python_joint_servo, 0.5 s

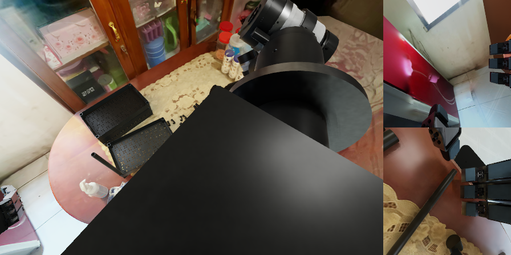R joints 108 -46 -146 -24 139 109 -154, 137 -376 44, -2 -4 -100, -16 -99 4, 31, tips -111 -66 130, -102 -103 130, -77 -121 128, -54 -139 121. L joints -97 -65 -132 77 -52 -100 -17, 606 419 183, 78 54 -33, 52 -84 -14, 114, tips -111 42 144, -162 175 129, -136 197 129, -109 215 122. Torso joints 115. Base. Head -52 62. Camera 19 -49 910, 29 -37 -88, -79 -62 0
right.servo_j([1.884, -0.803, -2.547, -0.422, 2.426, 1.897, -2.692])
right.gripper.move(0.031)
right.move_thumb(-0.111, -0.066, 0.130)
right.move_index(-0.102, -0.103, 0.130)
right.move_middle(-0.077, -0.121, 0.128)
right.move_ring(-0.054, -0.139, 0.121)
left.servo_j([-1.695, -1.134, -2.296, 1.346, -0.909, -1.743, -0.303])
left.gripper.move(0.114)
left.move_thumb(-0.111, 0.042, 0.144)
left.move_index(-0.162, 0.175, 0.129)
left.move_middle(-0.136, 0.197, 0.129)
left.move_ring(-0.109, 0.215, 0.122)
torso.move(0.115)
base.move(0.000, 0.000, 0.000)
head.move(-0.911, 1.082)

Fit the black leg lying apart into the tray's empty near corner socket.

right.servo_j([1.974, -0.856, -2.595, -0.277, 2.410, 1.970, -2.717])
right.gripper.move(0.030)
right.move_ring(-0.055, -0.140, 0.121)
left.move_thumb(-0.112, 0.041, 0.144)
head.move(-0.910, 1.082)
